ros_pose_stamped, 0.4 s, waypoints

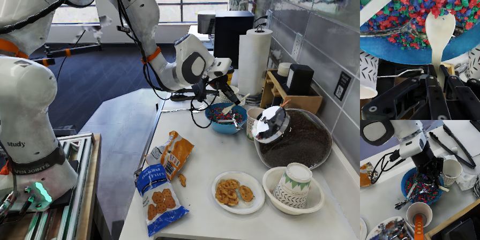R 676 218 101, 63 -6 -77, 9 100 0, 11. Camera 295 -525 557, 15 82 -56, 98 -21 -4
pose: {position: {x: 0.6756, y: 0.2180, z: 0.1009}, orientation: {x: 0.043, y: 0.941, z: -0.014, w: 0.335}}
gripper: {position: 0.0109}

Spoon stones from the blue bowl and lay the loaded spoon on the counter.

pose: {position: {x: 0.6446, y: 0.2191, z: 0.0920}, orientation: {x: 0.043, y: 0.940, z: -0.019, w: 0.338}}
gripper: {position: 0.0002}
